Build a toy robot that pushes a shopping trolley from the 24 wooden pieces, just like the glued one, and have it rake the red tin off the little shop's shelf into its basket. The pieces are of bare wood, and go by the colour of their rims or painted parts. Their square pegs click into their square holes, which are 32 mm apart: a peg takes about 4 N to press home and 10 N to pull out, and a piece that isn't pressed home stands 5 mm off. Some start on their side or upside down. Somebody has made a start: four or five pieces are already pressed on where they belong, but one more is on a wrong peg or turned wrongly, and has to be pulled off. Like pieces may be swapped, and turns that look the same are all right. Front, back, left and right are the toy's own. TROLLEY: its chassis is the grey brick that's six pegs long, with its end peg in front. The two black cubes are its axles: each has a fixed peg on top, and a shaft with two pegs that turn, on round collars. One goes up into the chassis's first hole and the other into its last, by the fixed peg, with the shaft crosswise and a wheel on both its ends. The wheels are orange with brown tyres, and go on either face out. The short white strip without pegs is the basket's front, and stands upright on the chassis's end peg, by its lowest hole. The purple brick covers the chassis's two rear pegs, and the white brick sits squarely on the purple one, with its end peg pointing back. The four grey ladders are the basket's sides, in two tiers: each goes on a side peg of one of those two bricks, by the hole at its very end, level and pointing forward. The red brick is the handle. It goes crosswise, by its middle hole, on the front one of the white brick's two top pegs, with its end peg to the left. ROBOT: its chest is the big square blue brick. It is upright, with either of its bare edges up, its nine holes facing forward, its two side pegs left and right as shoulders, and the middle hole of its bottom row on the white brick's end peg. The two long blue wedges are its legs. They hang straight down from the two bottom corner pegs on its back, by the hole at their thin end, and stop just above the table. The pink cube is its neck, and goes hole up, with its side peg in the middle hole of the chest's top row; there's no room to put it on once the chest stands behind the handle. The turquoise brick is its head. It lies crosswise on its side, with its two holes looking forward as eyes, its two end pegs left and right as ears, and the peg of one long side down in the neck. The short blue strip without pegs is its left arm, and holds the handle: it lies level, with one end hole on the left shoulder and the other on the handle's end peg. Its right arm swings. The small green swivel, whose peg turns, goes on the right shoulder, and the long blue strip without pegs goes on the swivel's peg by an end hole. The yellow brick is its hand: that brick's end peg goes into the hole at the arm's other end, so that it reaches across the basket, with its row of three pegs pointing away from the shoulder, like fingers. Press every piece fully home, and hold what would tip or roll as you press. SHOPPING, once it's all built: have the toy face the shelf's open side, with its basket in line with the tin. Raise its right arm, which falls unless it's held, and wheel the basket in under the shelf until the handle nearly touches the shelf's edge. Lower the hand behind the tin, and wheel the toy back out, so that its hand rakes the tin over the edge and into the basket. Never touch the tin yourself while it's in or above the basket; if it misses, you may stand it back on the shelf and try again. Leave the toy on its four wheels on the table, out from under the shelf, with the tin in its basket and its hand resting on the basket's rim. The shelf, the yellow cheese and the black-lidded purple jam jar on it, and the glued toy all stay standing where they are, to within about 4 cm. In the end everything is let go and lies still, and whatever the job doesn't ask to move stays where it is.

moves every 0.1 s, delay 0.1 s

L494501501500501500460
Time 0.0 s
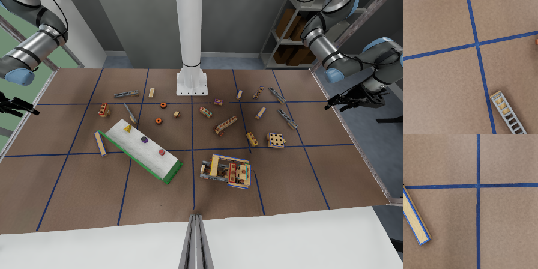C565 R288645340512599498401512494088 L702642356500600497401500515087

L488501501500502500460
L482502502500504500460
L478502502500505501490
L476502502500505501474
L479502502500504501490
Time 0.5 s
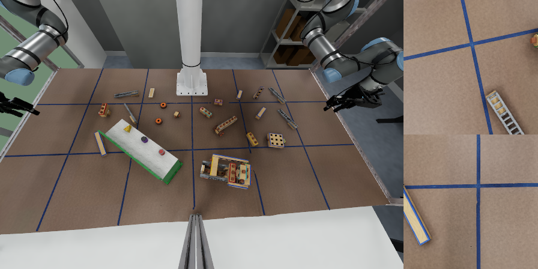C565 R288645340512599498401512494088 L698643357500600497402500518047

L478501502499505501500
L478501502499505501500
L476501502499506501500
L475501503499506501500
L474501503500506501500
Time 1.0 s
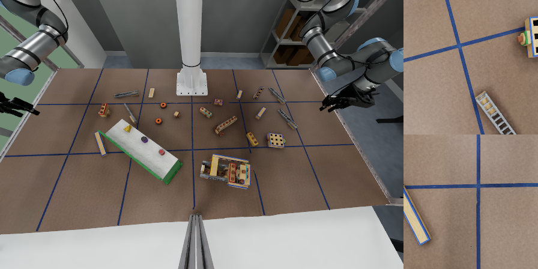C565 R288645340512599498401512494088 L691644357499600496403499523046

L474501503500506501500
L474501503500506501500
L477501502500506501500
L477501502499506501500
L477501502499507501500
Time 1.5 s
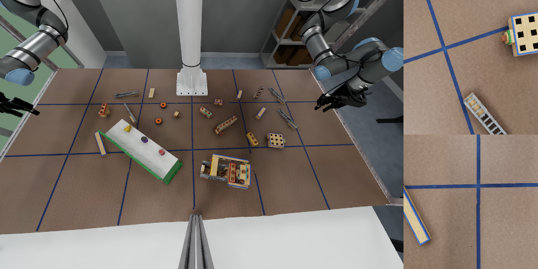C565 R288645340512599498401512494088 L684644358498600497404499529046

L476501502499507501500
L475501503500507501500
L474501503500508501500
L474501503500508501500
L474501503500508501500
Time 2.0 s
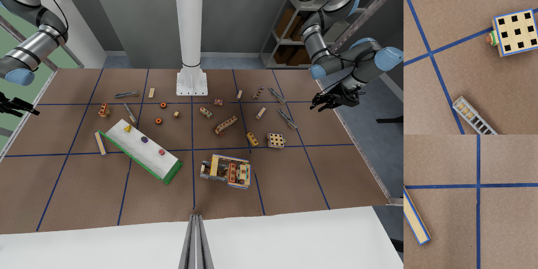C565 R288645340512599498401512494088 L677645359497600496407498535046

L476500502499507501500
L476500502499507501500
L476500502499508501500
L476501503499508501500
L475501503500509502500
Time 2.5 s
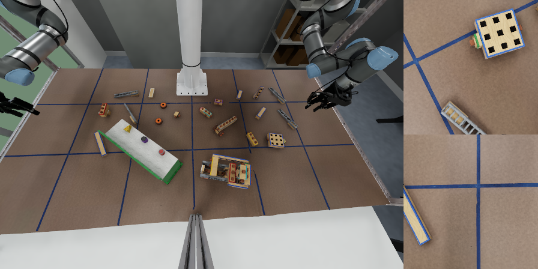C565 R288645340512599498401512494088 L670645360495600496410498543046

L475501503500509502500
L474501503500509502500
L474501503500509501500
L478501502499508501500
L478501502499508501500
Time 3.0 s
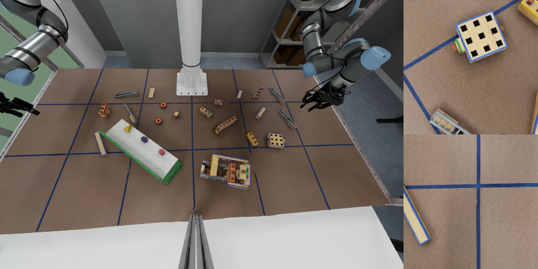C565 R288645340512599498401512494088 L662645361494600497414496551046

L478501502499508501500
L477501502499509501500
L476502503500509501500
L475502503500509501500
L475502503500510501500
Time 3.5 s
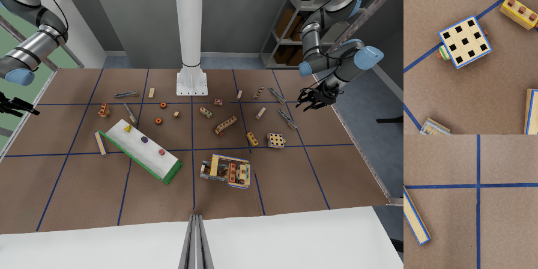C565 R288645340512599498401512494088 L656646362492600497418496558046

L476502502499509501500
L476501502499510501500
L475502502499510501500
L475502502499510501500
L475502502499510501500
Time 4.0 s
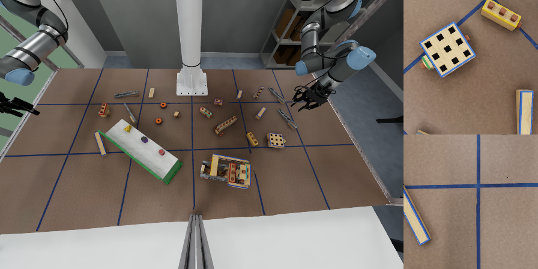C565 R288645340512599498401512494088 L649647363491600497425495565046

L475502502499510501500
L475502502499510501500
L478502501499509501500
L478502501499509501500
L478502501499509501500
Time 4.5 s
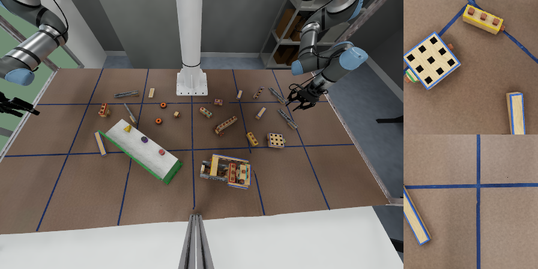C565 R288645340512599498401512494088 L642648363489599498431494573046

L477503502499510501500
L476503502499510501500
L475503502499511502500
L475503502499511502500
L480502501500509501500
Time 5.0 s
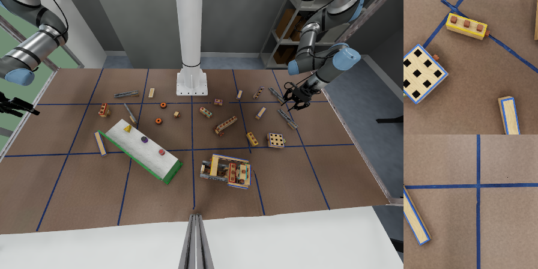C565 R288645340512599498401512494088 L635649364488599498440494580046

L479503502500509501500
L479503502500509501500
L478504502499510501500
L477504502499510501500
L476504502499511501500
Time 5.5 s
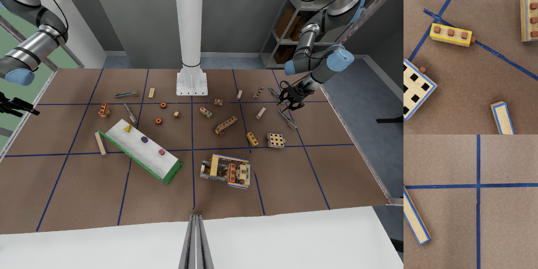C565 R288645340512599498401512494088 L629650365486599499447493585046

L475504502499511501500
L480503501499508501500
L480503501499508501500
L480503502499509501500
L478504502499510501500
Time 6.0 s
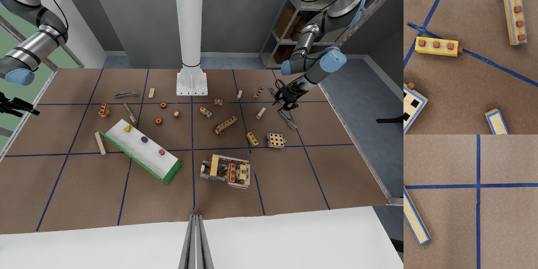C565 R288645340512599498401512494088 L623651366485599500455493589046

L477505502499510501500
L476505502499511502500
L475505502499511502500
L480504501499509501500
L480504501499508501500
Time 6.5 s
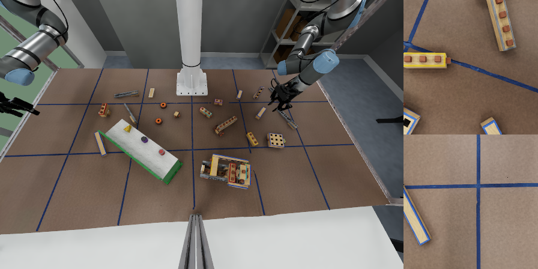C565 R288645340512599498401512494088 L616653367484599501465493594046

L480505501499508501500
L479505502499509501500
L477506502499510501500
L476506502499511501500
L476506502499511501500
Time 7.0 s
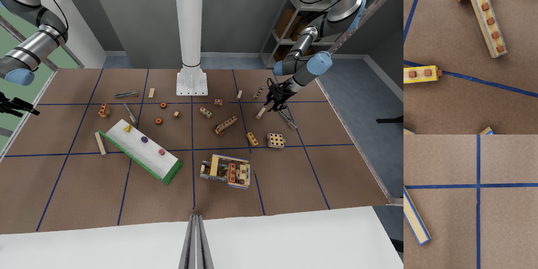C565 R288645340512599498401512494088 L610655367483599502474493596046

L480505502500509501500
L480505502500509501500
L480505502500509501500
L479507502500509501500
L478508502499509501500
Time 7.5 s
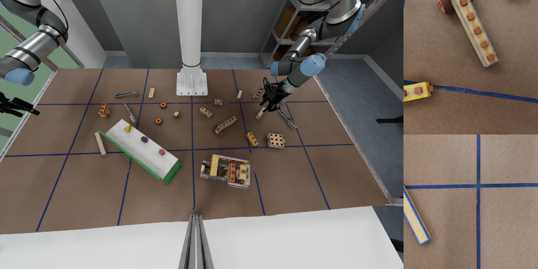C565 R288645340512599498401512494088 L604656368482598504484493598046

L478508502499510501500
L477508502499510501500
L480507501499509501500
L480507501499509501500
L480507501499509501500
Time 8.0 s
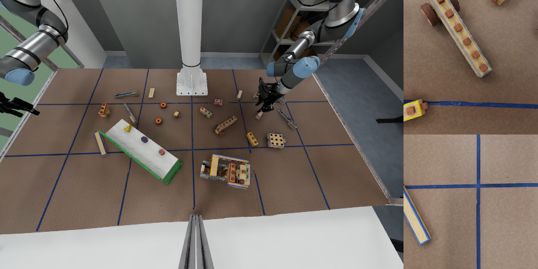C565 R288645340512599498401512494088 L597659369481598505493494600046

L479508502499509501500
L478508502499509501500
L477509502500509501500
L477509502500510501500
L479508502500509501500
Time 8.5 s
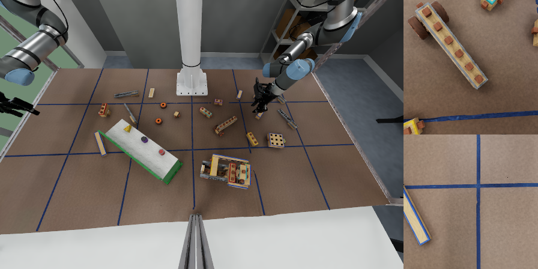C565 R288645340512599498401512494088 L591661370481598506503494600046

L479509502500509501500
L479509502499509501500
L479509502499509501500
L478509502499509501500
L477509502499509501500
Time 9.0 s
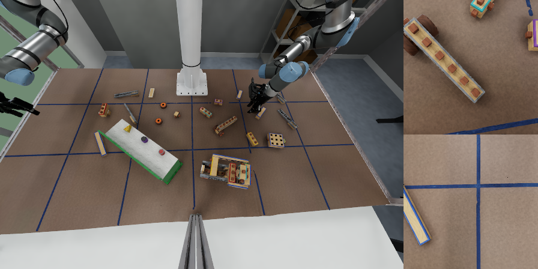C565 R288645340512599498401512494088 L584663371480598508512494599046

L477510502499509501500
L477510502499509501500
L482508501500507501500
L482508501500507501500
L482508501500507501500
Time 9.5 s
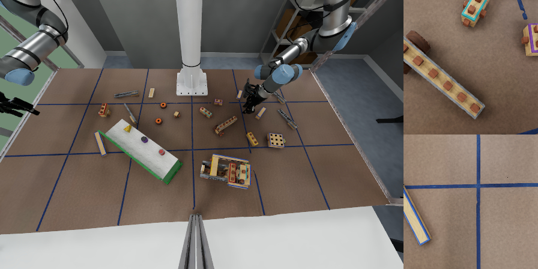C565 R288645340512599498401512494088 L578666371480598509521495598046

L480509502500507501500
L479510502499508501500
L478510502499508501500
L478510502499508501500
L477510502499509501500
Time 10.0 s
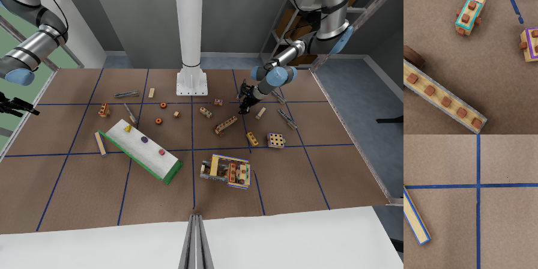C565 R288645340512599498401512494088 L572669372480597511529496596046

L480509502499508501500
L480509502499507501500
L480509502500507501500
L479510502500507501500
L478510502500508501500
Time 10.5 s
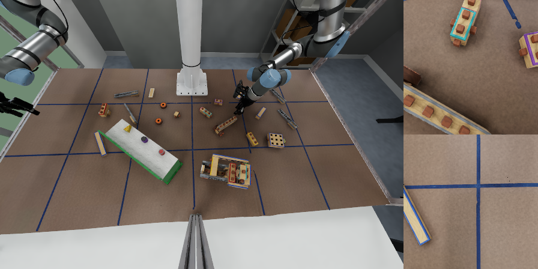C565 R288645340512599498401512494088 L566672373479597512536496593046

L478511502499508501500
L478511502499508501500
L478511502499507501500
L480509501499506501500
L480509501500506501500
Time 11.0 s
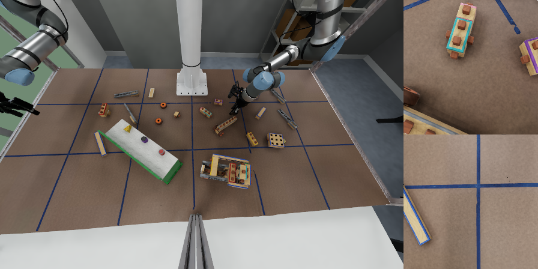C565 R288645340512599498401512494088 L559675374479597513543497590046

L480509501500506500500
L479510502500507500500
L478511502499507500500
L478511502499507501500
L478511502499507501500
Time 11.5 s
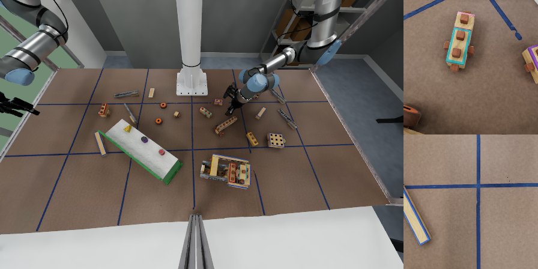C565 R288645340512599498401512494088 L553678375480597514549498587046

L477511502499506501500
L480509502500506501500
L479509502500505501500
L479509502500505501500
L479510502500505500500
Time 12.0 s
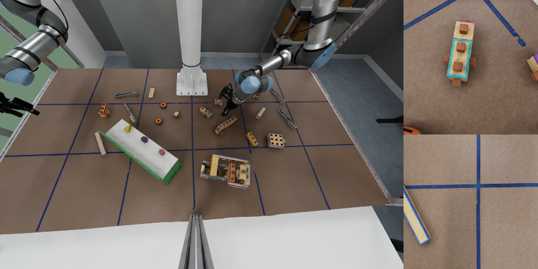C565 R288645340512599498401512494088 L547681375480597515554498584046

L479510502499505500500
L480510501499505500500
L482509501499505500500
L483508501500504500500
L485507501500504500500
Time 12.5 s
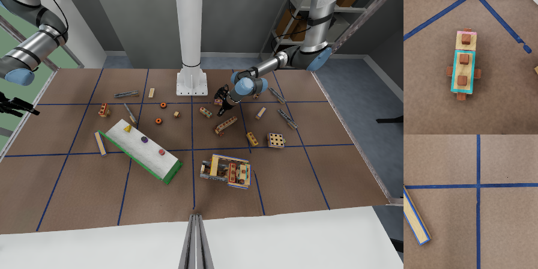C565 R288645340512599498401512494088 L541683376480597516559499581046

L486507501500503500500
L489506501
L490505501500502501500
L490504501499502501500
L491504500
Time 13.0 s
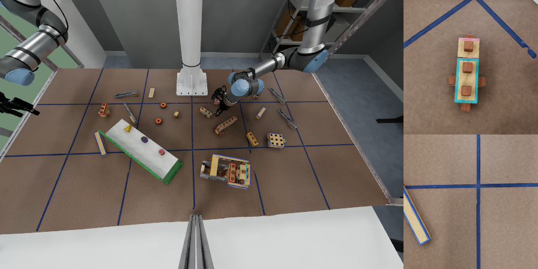C565 R288645340512599498401512494088 L537685377480597517561499579046

L491503500499502500500
L492503500
L492503500500502500500
L493503500
L494503500
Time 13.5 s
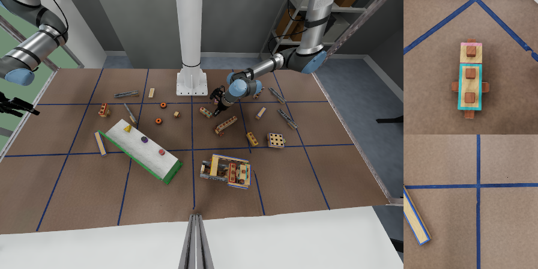C565 R288645340512599498401512494088 L535686377480597516562500578046

L495502500
L495502501
L495502501500501500500
L495502501
L496502500
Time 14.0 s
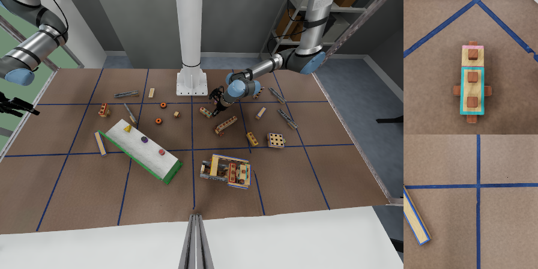C565 R288645340512599498401512494088 L533687377480597517563499578046

L496502500
L496502500500501500500
L496502500
L496502500
L496502500499501500500
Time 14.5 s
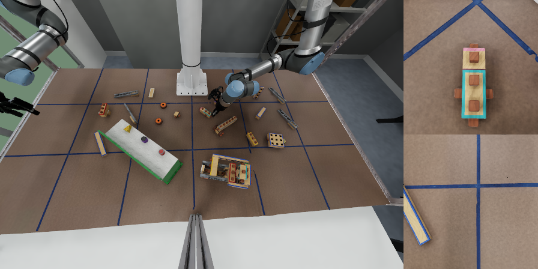C565 R288645340512599498401512494088 L532687377480597517564499577046

L496502500
L497501500
L497501499
L498500499
hold
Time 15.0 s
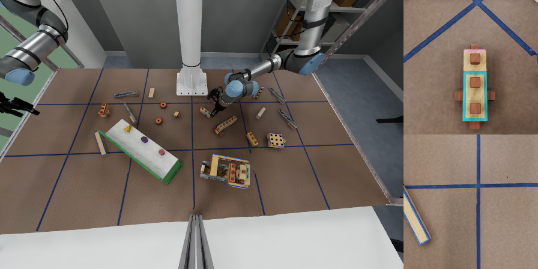C565 R288645340512599498401512494088 L531688377480597516564500577046

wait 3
L495503503
L491505505
L488507507
L487508508500501500500
L488507507
L490508506
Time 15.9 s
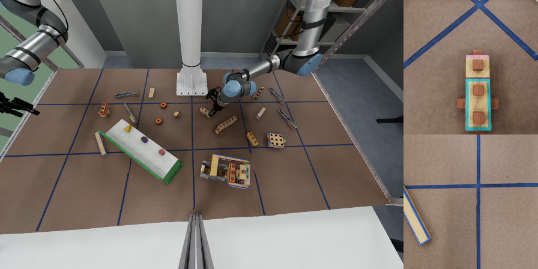C565 R288645340512599498401512494088 L528689379480597516565500576046

L492509505
L494510504
L495511504
L496510503
L496510503
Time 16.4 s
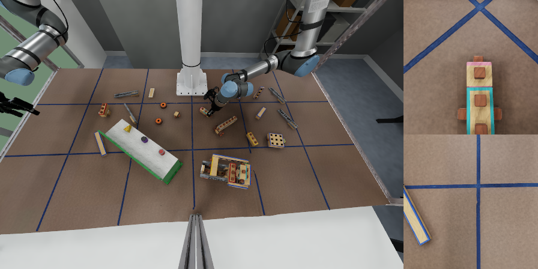C565 R288645340512599498401512494088 L526692380480597516565500576046

L497508502
L498507502
L498507502
L499506502
L499506502
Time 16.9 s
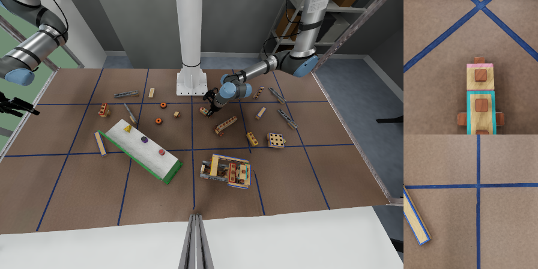C565 R288645340512599498401512494088 L525694381480597516565500576046

L499506501
L499505501
L499505501
L499505501
L500504501
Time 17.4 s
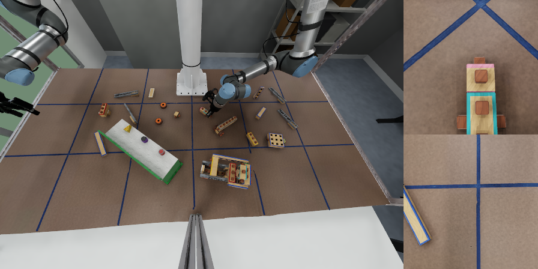C565 R288645340512599498401512494088 L525696381480597516565500576046

L500504501
L500504501
L500504501
L499504501
L499504501
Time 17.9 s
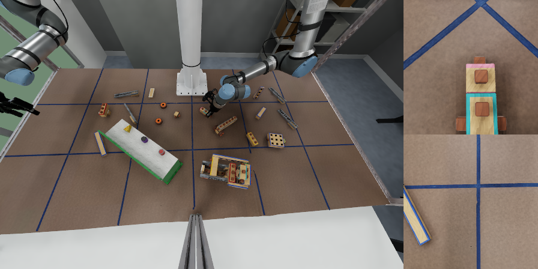C565 R288645340512599498401512494088 L525697381480597516565500576046

L499504501
L500504501
L500503501
L500502501
hold
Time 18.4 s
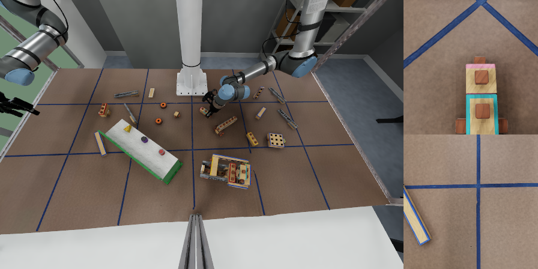C565 R288645340512599498401512494088 L524698382480597516565500576046

L500501500501499500460
L500501500501499500460
L500500500500499500460
hold
L500499500500500500467
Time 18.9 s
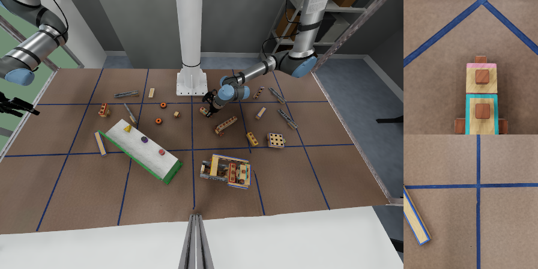C565 R288645340512599498401512494088 L524699382480597516564500577032

L500499500500500500468
L500499500500500500468
hold
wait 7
R506501502500499500460
R511501503500498501460
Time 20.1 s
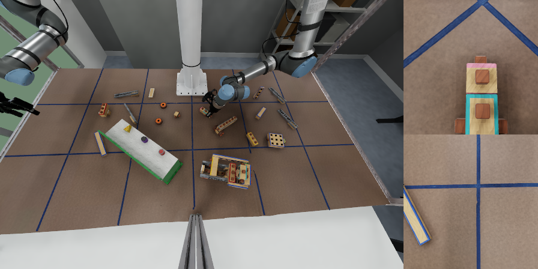C565 R288645340512599498401512494088 L524698382480597516564500577032

R517502505500497501460
R521502505500496501490
R523502506499496502466
R522502506499496502480
R522502506499496502495
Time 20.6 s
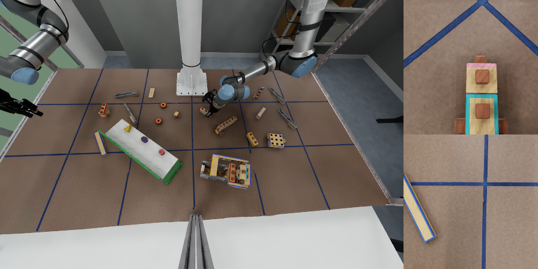C565 R294646341511599498401511490048 L524698382480597516564500577032

R522502506499495502500
R523502506499495501500
R524503506499494501500
R524503507500494502500
R524503507500494502500
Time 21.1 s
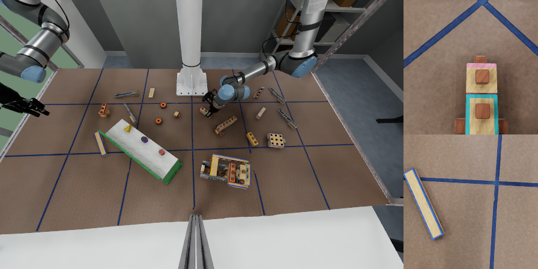C565 R300647343510599497402509485047 L524698382480597516564500577032

R524502507500494502500
R523502506499495502500
R523502506499495502500
R523502506499494502500
R524502506499494502500
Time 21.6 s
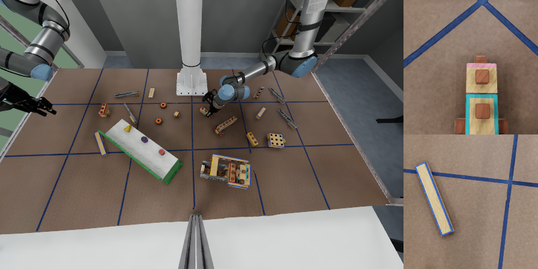C565 R307647345508600497402507480047 L524699382480597516564500577032

R524502506499493502500
R524502507499493501500
R524502507499493501500
R524503507499493501500
R523502506499494502500
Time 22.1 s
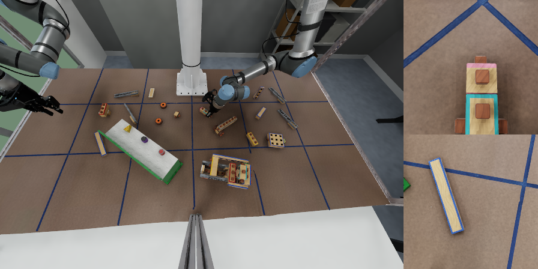C565 R314648347506600497404505473047 L524699382480597516564500577032

R523502506499493502500
R523502506499493502500
R524502506498493502500
R524503506498492501500
R524503507498492501500
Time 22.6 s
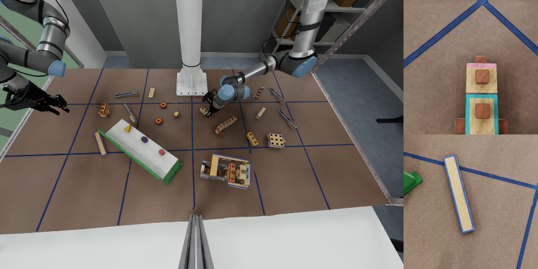C565 R321649349505600496406503466047 L524699382480597516564500577032

R525502507498492501500
R525502507499492501500
R523502506499493501500
R523502506499493501500
R523502506498493501500
